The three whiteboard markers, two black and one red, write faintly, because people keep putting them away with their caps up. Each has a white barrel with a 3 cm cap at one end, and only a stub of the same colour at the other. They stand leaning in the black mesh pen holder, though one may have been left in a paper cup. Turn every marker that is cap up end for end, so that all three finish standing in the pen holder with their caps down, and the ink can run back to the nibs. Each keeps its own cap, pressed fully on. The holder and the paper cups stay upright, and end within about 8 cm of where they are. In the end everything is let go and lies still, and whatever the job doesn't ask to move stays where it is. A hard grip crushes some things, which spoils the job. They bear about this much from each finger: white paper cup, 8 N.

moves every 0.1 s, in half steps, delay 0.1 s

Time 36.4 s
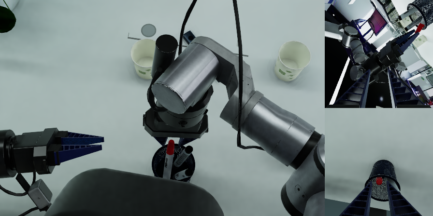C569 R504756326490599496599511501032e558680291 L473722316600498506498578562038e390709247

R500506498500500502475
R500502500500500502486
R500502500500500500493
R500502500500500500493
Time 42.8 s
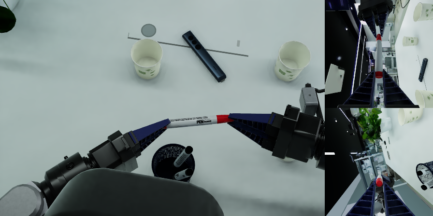C569 R529719329409512539503597476024e590698243 L503720326585499552500600501016e399714238

hold
hold
hold
hold
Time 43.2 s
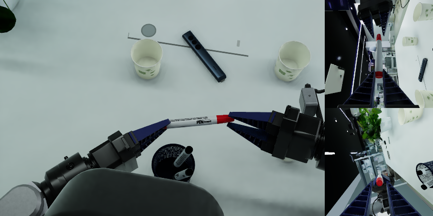C569 R529720329409512539503597476031e590698242 L503720326585499552500600501016e399714239

R508500497
R517498493
R535496488 L500498500501502504490
R544494485 L500498500503506508490
R546494484 L502490500509512517490
R542494485 L500492500512516524490
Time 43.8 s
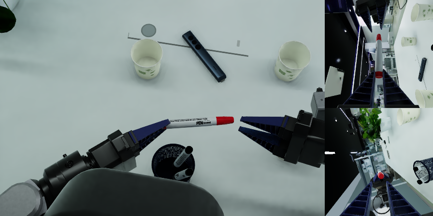C569 R535719326408512538503597476031e592696241 L503721326587503550496600502016e394710245

R536496486 L500486498517522528490e417394662
R531496489 L501486496515524528490
R519498493 L500486500515522530490
R512498498 L500486500515522530490
